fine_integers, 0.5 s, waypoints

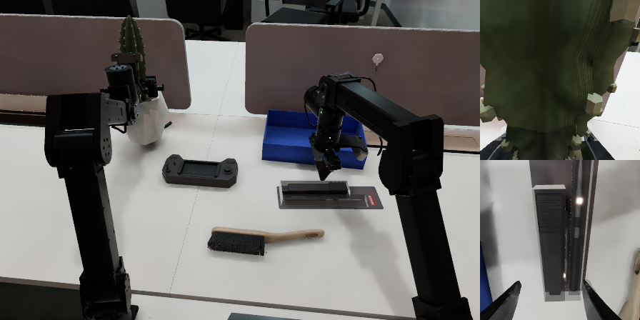R 410 -115 91, -2 0 -100, -99 -10 2, 63. L 588 422 223, 96 21 -18, 21 -98 -1, 58. Camera -276 26 698, 75 8 -65, 11 -99 0
40971,-11523,9076,23209,-20931,-176,6324,58784,42173,22276,-23010,-2363,-19154,5841

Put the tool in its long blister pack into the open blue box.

40970,-11505,9065,23211,-20932,-191,6212,55362,49548,27438,-20745,-3557,-19935,1797
